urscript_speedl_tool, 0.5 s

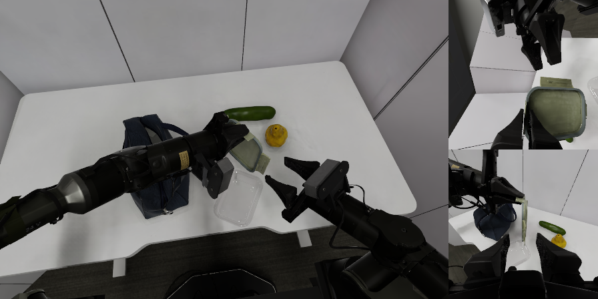R 114 468 202, -66 33 67, 72 1 70, 49. L 37 428 267, 82 29 49, -23 96 -18, 6. Camera 688, 0 88 48, 100 0 0

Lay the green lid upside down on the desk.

speedl(in_tool([0.000, 0.003, 0.000, 0.00, 0.00, 0.00]), a=5) # right
rq_move(128) # right
speedl(in_tool([0.000, 0.000, 0.000, 0.01, 0.00, 0.02]), a=5) # left
rq_move(255) # left
